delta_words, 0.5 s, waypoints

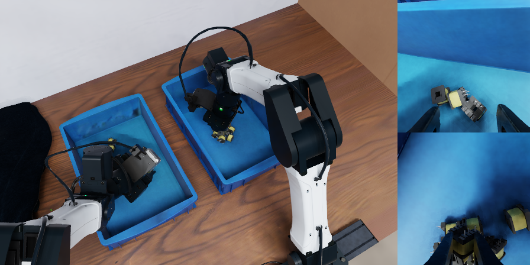R 46 788 517, -14 99 7, 48 0 88, 14. L -141 779 385, 42 62 67, 68 28 -68, 46. Camera 834, 0 85 53, 100 0 0

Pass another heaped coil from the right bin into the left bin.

R right 4 up 31 near 2 tipnear 6 cw 6 tipleft 5 close 5 L up 15 away 2 tipaway 1 cw 1 tipright 2 open 1
